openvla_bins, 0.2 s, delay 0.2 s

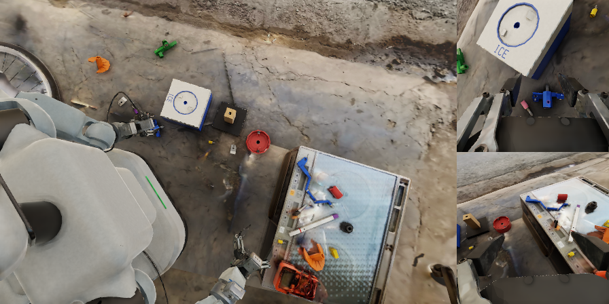R 114 283 852, 56 -54 63, 74 67 -7, 101. L -317 -136 1126, 44 -28 85, 26 95 18, 57. Camera 1253, 0 -11 -99

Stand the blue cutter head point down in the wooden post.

128 128 128 128 128 128 255 112 136 144 129 119 130 140
